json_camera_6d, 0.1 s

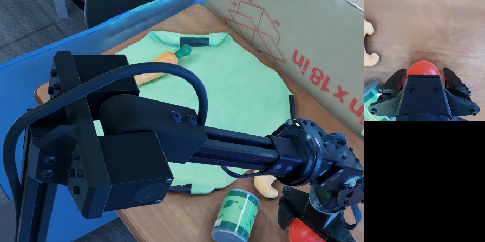R 153 140 600, 0 59 81, 68 59 -43, 50. Camera 590, 0 -59 -80
{"arm": {"position": [0.153, 0.140, 0.600], "rotation": [0.729, -0.553, 0.403, 0.684, 0.587, -0.433], "gripper": 0.050}}

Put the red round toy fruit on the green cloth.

{"arm": {"position": [0.153, 0.140, 0.600], "rotation": [0.729, -0.553, 0.403, 0.684, 0.587, -0.433], "gripper": 0.047}}
